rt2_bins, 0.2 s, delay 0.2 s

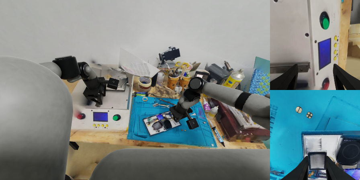R 431 -175 44, 0 0 -100, -36 93 0, 23. L 439 222 210, -1 -18 -98, -100 10 0, 50. Base. Camera 62 61 652, 70 1 -71, 0 -100 0

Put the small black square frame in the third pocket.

0 116 99 128 127 128 110 202 128 128 128 128 128 128 113 128 128 128
